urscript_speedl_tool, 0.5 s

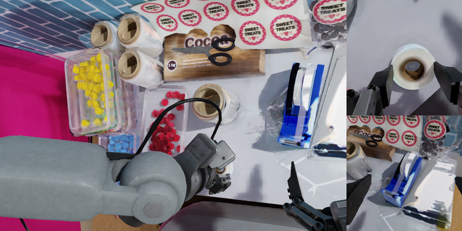R 11 457 -17, -21 61 76, 97 3 24, 100. L -212 658 -59, -1 100 -1, 68 0 -73, 47. Camera 701, -45 89 9, 89 45 0

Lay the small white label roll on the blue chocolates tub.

speedl(in_tool([0.000, 0.000, 0.000, 0.00, 0.00, 0.00]), a=5) # right
rq_move(1) # right
speedl(in_tool([0.001, 0.001, -0.060, 0.00, 0.00, 0.00]), a=5) # left
rq_move(158) # left
